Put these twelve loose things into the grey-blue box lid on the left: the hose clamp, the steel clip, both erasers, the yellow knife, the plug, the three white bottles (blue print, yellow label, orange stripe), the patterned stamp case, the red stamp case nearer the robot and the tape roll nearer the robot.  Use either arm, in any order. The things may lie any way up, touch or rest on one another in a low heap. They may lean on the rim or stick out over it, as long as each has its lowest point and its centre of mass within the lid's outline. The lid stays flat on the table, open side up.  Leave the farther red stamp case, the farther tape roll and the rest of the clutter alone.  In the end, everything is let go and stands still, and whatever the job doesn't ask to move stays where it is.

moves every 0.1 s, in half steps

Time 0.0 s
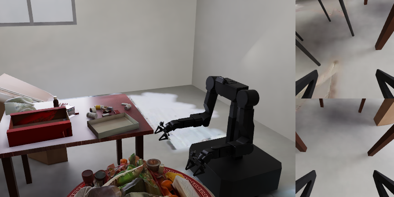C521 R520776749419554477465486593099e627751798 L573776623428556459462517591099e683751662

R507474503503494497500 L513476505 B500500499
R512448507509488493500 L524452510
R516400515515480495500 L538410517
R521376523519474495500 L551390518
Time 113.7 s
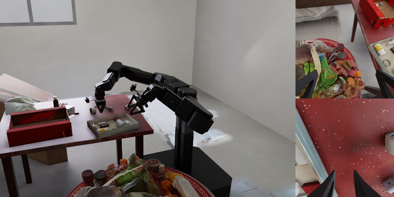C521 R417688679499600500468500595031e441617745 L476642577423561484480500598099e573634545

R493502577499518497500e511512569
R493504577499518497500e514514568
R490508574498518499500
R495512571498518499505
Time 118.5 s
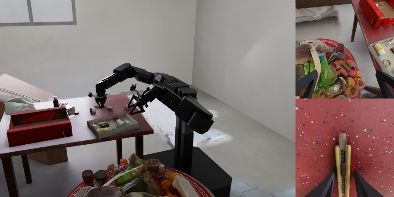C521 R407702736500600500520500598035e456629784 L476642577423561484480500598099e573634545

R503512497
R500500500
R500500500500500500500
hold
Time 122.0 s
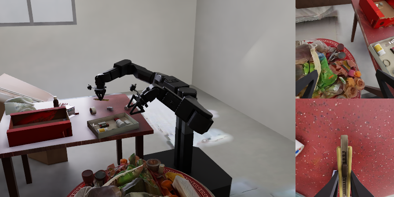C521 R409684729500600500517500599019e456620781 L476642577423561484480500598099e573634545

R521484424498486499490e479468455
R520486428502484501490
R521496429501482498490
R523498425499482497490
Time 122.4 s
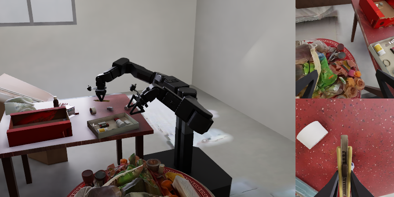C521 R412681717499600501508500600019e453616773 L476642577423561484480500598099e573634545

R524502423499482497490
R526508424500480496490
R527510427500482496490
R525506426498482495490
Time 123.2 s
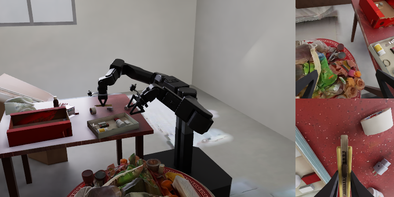C521 R420680687498600501481499598019e444614752 L476642577423561484480500598099e573634545

R520506428498486495490
R518506427498486495490
R520506426498484495490
R521506424500484496490
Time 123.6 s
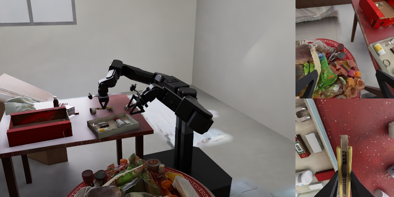C521 R424679673498600500470499595019e442613740 L476642577423561484480500598099e573634545

R520506426500486496490
R519506426500486496490e490514438
R518508427498486495490
R517512425497486497490
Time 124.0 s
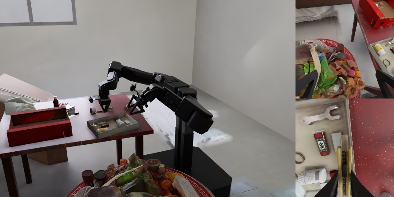C521 R428679659498600500459499591019e441614727 L476642577423561484480500598099e573634545

R518510427499486497490
R519514426500488496490
R516518427500490496490
R514530430498492495490
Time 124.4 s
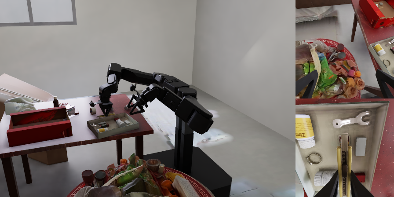C521 R431681646499600501451499587019e441614716 L476642577423561484480500598099e573634545

R515538435497494497490
R509552454
R507556472
R503552486
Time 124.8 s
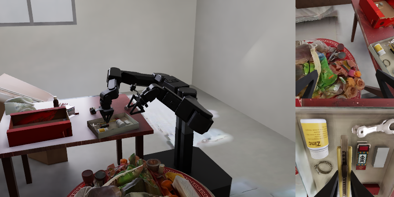C521 R434689637499600500447500585019e441621707 L476642577423561484480500598099e573634545

R500542494
R500536496
R501532496
R501530498
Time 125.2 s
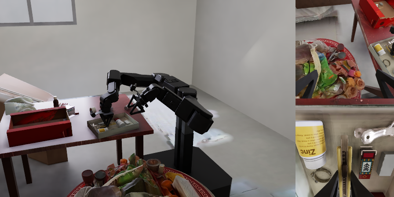C521 R433694636499600499448500585019e440625706 L476642577423561484480500598099e573634545

R501526498
R501524498
R501524498
R503526499
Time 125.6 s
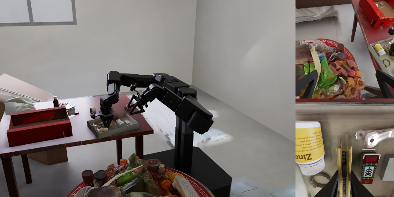C521 R433697636499600499448500585019e440627706 L476642577423561484480500598099e573634545

R503524499
R503518499501500496514
R503512499501500496510
R500510500501502498508
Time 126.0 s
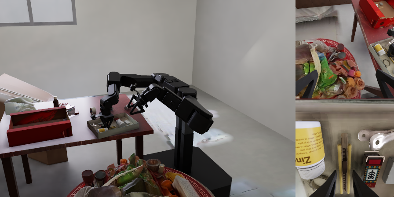C521 R434698636499600499447500585027e440628705 L476642577423561484480500598099e573634545

R500510500
R500510500
R500510500
R502506501
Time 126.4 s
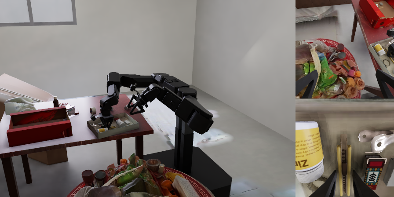C521 R434699636500600499448501585027e440629705 L476642577423561484480500598099e573634545

hold
hold
hold
R499480502500498500500
R499460504500496500500
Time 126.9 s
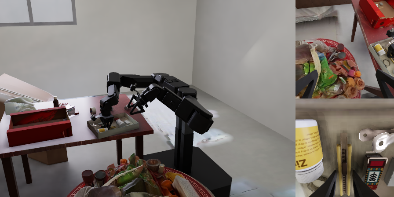C521 R434700636501600500448501585027e440629705 L476642577423561484480500598099e573634545

R488440515499490502500
R477422525497484503500
R465430546498480506500
R456448562499476504500
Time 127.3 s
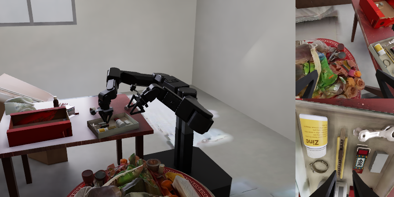C521 R432689639502600499435502576027e440620711 L476642577423561484480500598099e573634545

R460468568501470503500
R461476566500468504500e506456567
R465482566499468502506e510456562
R465480566501468503506
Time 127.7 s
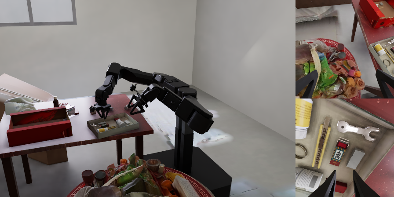C521 R426687650501600500418501557030e440615723 L476642577423561484480500598099e573634545

R462484564499468502508
R463488567499468502505
R462484564499468502506e511476554
R459484566499470502505e513472548
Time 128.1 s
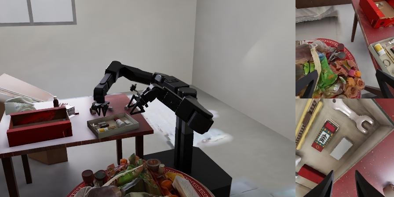C521 R421687661502600500405502531037e441614733 L476642577423561484480500598099e573634545

R453478563499472504506
R453480563497472503505
R455484566499472502506
R457486565499472502500
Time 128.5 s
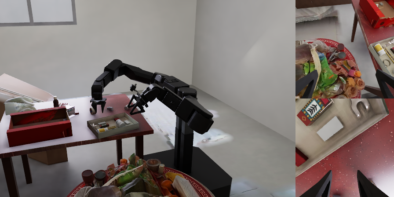C521 R415685671501600500400501504044e442613740 L476642577423561484480500598099e573634545

R456488562497470501500
R457488565497472501500e507494531
R455492564497474501500e507494526
R456492567501472503500
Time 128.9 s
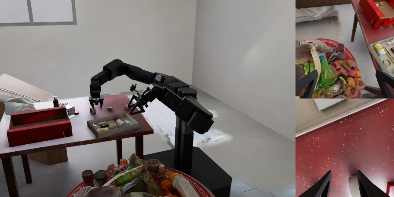C521 R409686682502600501403502477045e442614745 L476642577423561484480500598099e573634546

R454480561497472503500
R456484562497472501500
R458486557496474500500
R466492549496480500500
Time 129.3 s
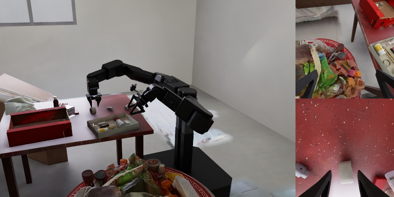C521 R403684692501600502411501454045e442616747 L476642577423561484480500598099e573634546

R474494539496486500500
R479494532496488500500
R481496527496490500500e501504509
R484498524496494499500e501504509
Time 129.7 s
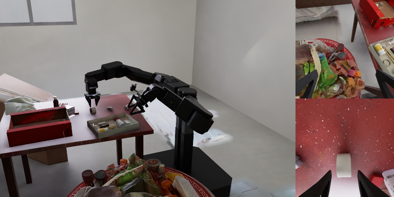C521 R400684697500600501417501444045e441618749 L476642577423561484480500598099e573634546

R487492523498496499500
R491494512
R494502510496500500500
R495506513497498501500
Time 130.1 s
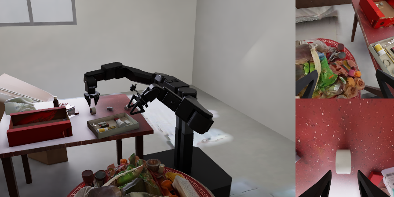C521 R398684699500600501419500441045e441620749 L476642577423561484480500598099e573634546

R497510514
R497506512
R496498509
R496494509
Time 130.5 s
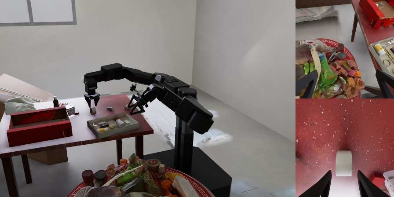C521 R398686700500600501420501440045e441622750 L476642577423561484480500598099e573634546

R496494509
R496494509
R496494509
R497496507
R499496504
hold
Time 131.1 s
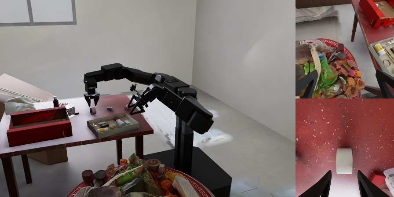C521 R397686701500600500419500441045e441622751 L476642577423561484480500598099e573634546

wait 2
R499512502
R499526502
R504540501
R506542500
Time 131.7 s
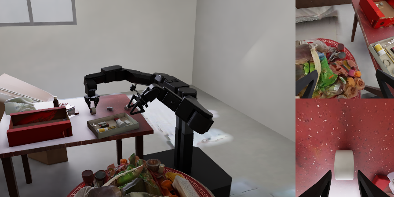C521 R397691702500600500419500442045e440627752 L476642577423561484480500598099e573634545

R505528498
R504518495
R504506495
R504502495
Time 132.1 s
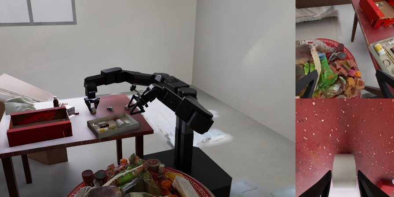C521 R397694702500600500419500442045e440630753 L476642577423561484480500598099e573634545

R504500495
R504500495
R504500495
R504500495501498498460
R503500497501498498460
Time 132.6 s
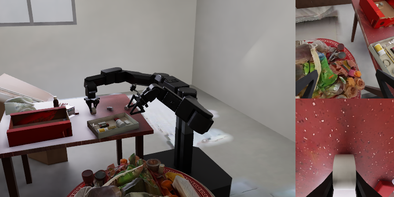C521 R397694702500600500419500442031e440630753 L476642577423561484480500598099e573634545

R501500496500498500468
R501500498500500500471
R503500497501500498471
R503500499501498498471
R500480500
R500460500
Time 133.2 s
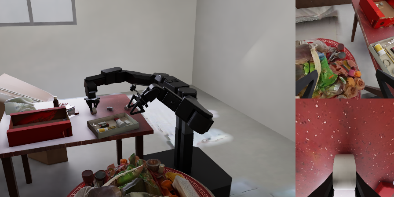C521 R398694702502600500419502441030e440629753 L476642577423561484480500598099e573634545

R498434499
R491408494
R487430495500500506490
R488466497500502506490
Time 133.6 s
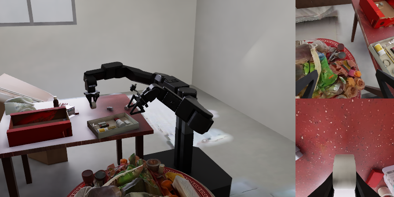C521 R398683701501600499420501441030e442619750 L476642577423561484480500598099e573634545

R495492502e503486497
R499496502e503486497
R496492505
R494482498
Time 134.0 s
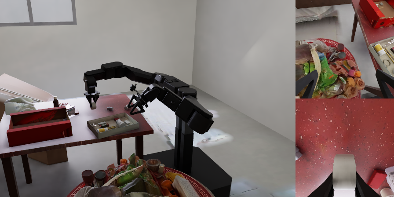C521 R398684702502600500419502442030e442619750 L476642577423561484480500598099e573634546

R497484497
R499492497
R501494498
R501496498
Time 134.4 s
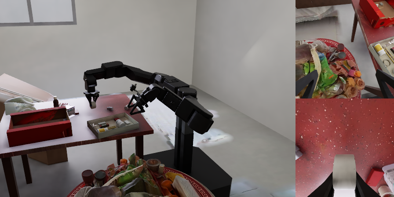C521 R397682702501600499419500442030e442618750 L476642577423561484480500598099e573634546

hold
hold
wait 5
R512496485
R524494471
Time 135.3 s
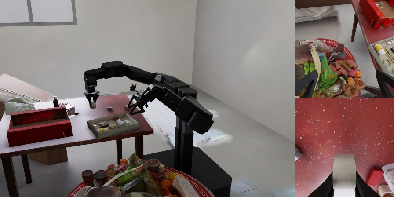C521 R397682701500600500418500443030e442617750 L476642577423561484480500598099e573634546

R542490454501498498490
R549490446503500499490
R553492448
R554492450
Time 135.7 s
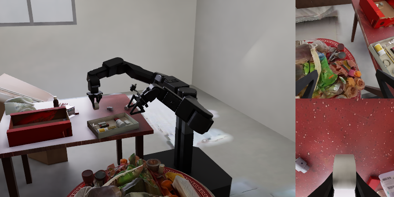C521 R405680691500600500417500444030e444610746 L476642577423561484480500598099e573634545

R554494450501500498490
R553494448e500494489
R555492449e498498488
R556494440495498496490
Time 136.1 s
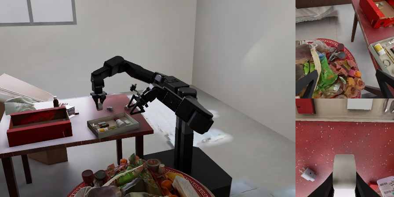C521 R415678680499600500416499446030e445607742 L476642577423561484480500598099e573634545

R557498443500500496490
R556496445
R554494446
R552496450499500497490
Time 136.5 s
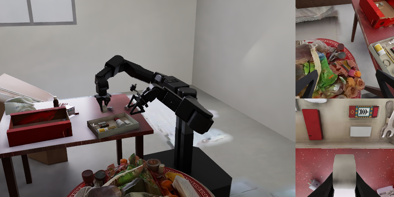C521 R423678670499600500415500447030e445605737 L476642577423561484480500598099e573634545

R552508450e497502471
R550512451
R537510465
R530530479
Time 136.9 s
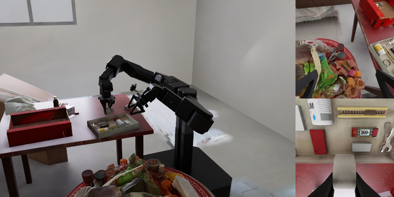C521 R431679662498600500415499447030e445604731 L476642577423561484480500598099e573634545

R521544485
R521548485500500496490
R520542488
R511532494
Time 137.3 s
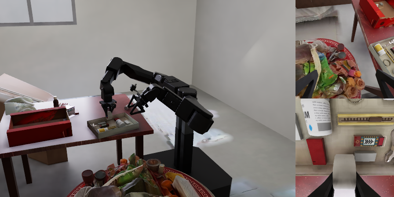C521 R433686660499600500415499447030e443607729 L476642577423561484480500598099e573634545

R507528498
R507526498
R507522498e488528504
R504522500e488528504
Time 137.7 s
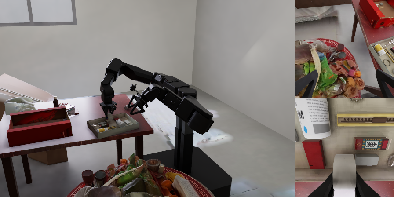C521 R434689659499600500415499447030e442610728 L476642577423561484480500598099e573634545

R507522498498502495490
R504522501
R504518501
R504514501500500494519
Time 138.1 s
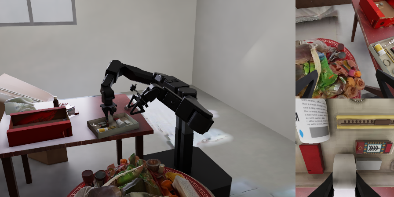C521 R434691659499600500415499447030e441612728 L476642577423561484480500598099e573634545

R504508501500500496519
R501506503500502496518
R501506503500502496505
R499506502
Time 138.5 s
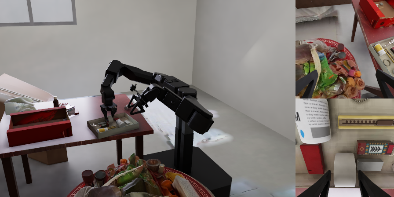C521 R434692659500600500416500446047e441612728 L476642577423561484480500598099e573634545

R500506500
hold
hold
hold
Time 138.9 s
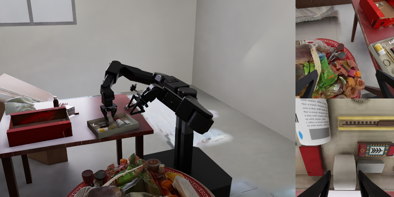C521 R434693659500600500415500447047e441613728 L476642577423561484480500598099e573634545

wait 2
R499478502
R499458502
R495440513499498504500
R490426526497496507500
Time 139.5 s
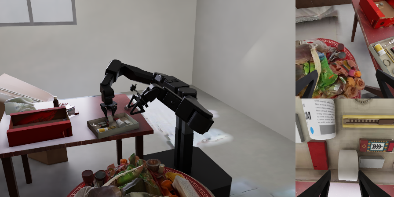C521 R434687661502600501416502446047e442611730 L476642577423561484480500598099e573634545

R489444549496492505500
R494470564499488502500
R495492573501484503500
R495498571500480504500
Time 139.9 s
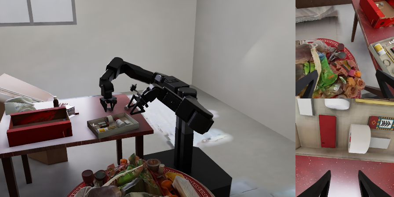C521 R432683673501600501421501439047e444609742 L476642577423561484480500598099e573634545

R498500570499478502494
R497502568499478502494
R496506565499478502493
R499514566500478500500
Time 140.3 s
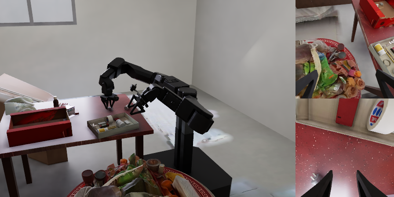C521 R430684687500600500432500427040e445612754 L476642577423561484480500598099e573634545

R501518567501478498495
R501514569498478499500
R498512566498478499500
R499512566498478499500
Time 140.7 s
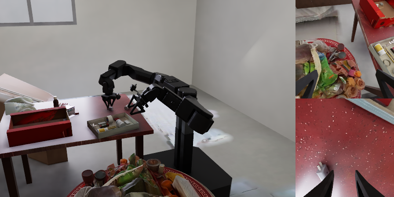C521 R429687702500600500444500417036e447620766 L476642577423561484480500598099e573634545

R498512559500480500500
R500510549498484499500
R500508539499486502500
R499506530499490502500
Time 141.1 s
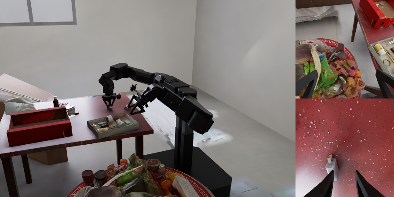C521 R428691712502600500453501412036e450625774 L476642577423561484480500598099e573634545

R506490524500488500500
R498488521500488504500
R508494518502492501500
R504496517503492503500
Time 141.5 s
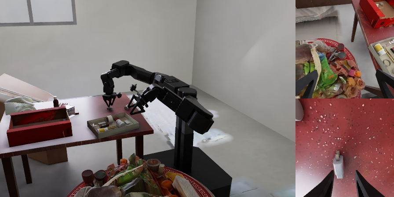C521 R428691716502600499457500409036e452621776 L476642577423561484480500598099e573634545

R501494513501492503500
R501494513500494504500
R502494516500494504500
R502494512499494502500
